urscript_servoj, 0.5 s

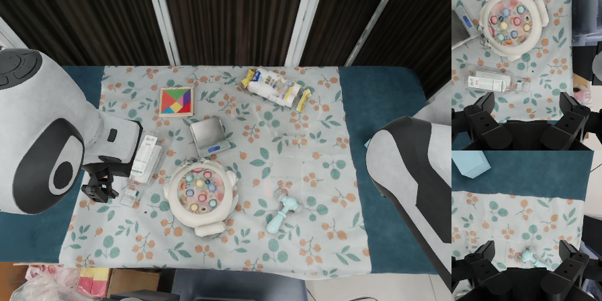R joints 0 -24 -7 -146 -3 123 29, 405 -298 270, 1 1 -100, -98 -19 -1, 85. L joints 1 -42 -1 -154 0 112 46, 325 253 301, 0 1 -100, -100 0 0, 85. Camera 159 -7 857, 40 7 -91, 13 -99 -2
servoj([-0.0042, -0.4147, -0.1139, -2.5461, -0.0447, 2.1413, 0.5135]) # right
rq_move(0) # right
servoj([0.0161, -0.7245, -0.0100, -2.6899, 0.0007, 1.9595, 0.7947]) # left
rq_move(0) # left

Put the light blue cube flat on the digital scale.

servoj([-0.0058, -0.0898, -0.2005, -2.3287, -0.0299, 2.2340, 0.2523]) # right
